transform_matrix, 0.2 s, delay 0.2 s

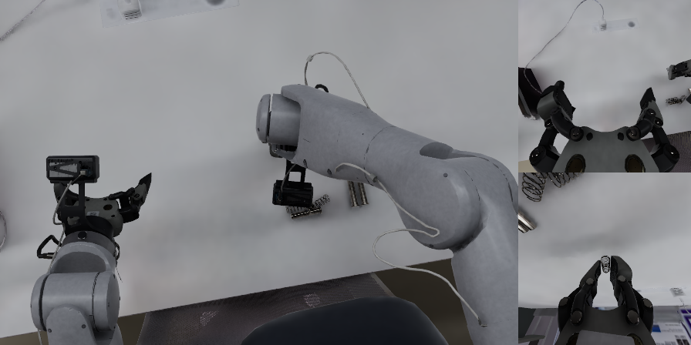R 504 -70 53, 11 -4 -99, 25 97 -1, 16. L 456 236 228, 80 -13 -58, -15 -99 2, 121. Camera 185 42 1272, 22 -4 -97, -18 -98 0
right matrix: -0.961 0.255 0.109 0.504 0.252 0.967 -0.035 -0.070 -0.115 -0.006 -0.993 0.053; gripper: 0.016
left matrix: 0.577 -0.147 0.803 0.456 -0.067 -0.989 -0.133 0.236 0.814 0.023 -0.580 0.228; gripper: 0.121

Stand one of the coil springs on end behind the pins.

right matrix: -0.854 0.520 -0.002 0.501 0.520 0.854 -0.001 -0.087 0.001 -0.002 -1.000 0.056; gripper: 0.000
